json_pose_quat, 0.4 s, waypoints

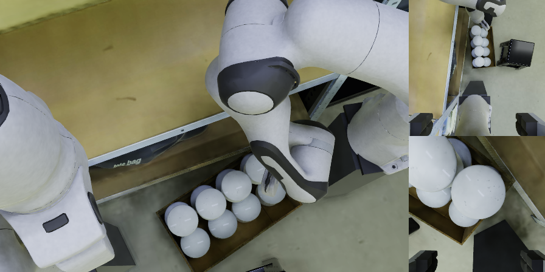R 45 -201 263, -15 -19 -97, 76 -65 1, 78. L 7 211 906, 2 1 -100, -99 -13 -3, 78. Camera -130 93 1409, 28 -10 -95, -34 -94 0
{"right": {"position": [0.045, -0.201, 0.263], "rotation": [0.057, 0.901, 0.416, -0.108], "gripper": 0.078}, "left": {"position": [0.007, 0.211, 0.906], "rotation": [0.012, -0.752, 0.659, -0.005], "gripper": 0.078}}

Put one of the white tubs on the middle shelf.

{"right": {"position": [0.044, -0.204, 0.171], "rotation": [0.048, 0.908, 0.412, -0.058]}, "left": {"rotation": [0.012, -0.753, 0.658, -0.005]}}
